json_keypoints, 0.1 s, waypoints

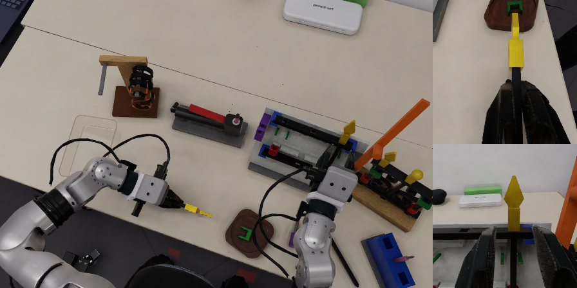R 389 -169 208, 100 -6 -6, -6 -100 0, 33. L 230 108 62, 4 -82 -58, -99 4 -13, 8. Camera 75 -34 922, 34 12 -93, 32 -95 0
{"right": {"points": [269.7, -160.9, 214.7, 390.9, -142.1, 207.7, 387.5, -195.2, 207.9]}, "left": {"points": [224.7, 205.4, 131.6, 215.8, 108.1, 60.5, 243.3, 107.0, 64.1]}}

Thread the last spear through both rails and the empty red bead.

{"right": {"points": [269.0, -160.3, 214.2, 390.3, -141.1, 207.5, 386.8, -195.2, 208.0]}, "left": {"points": [241.6, 191.6, 150.2, 259.8, 79.9, 109.0, 278.8, 82.9, 114.3]}}
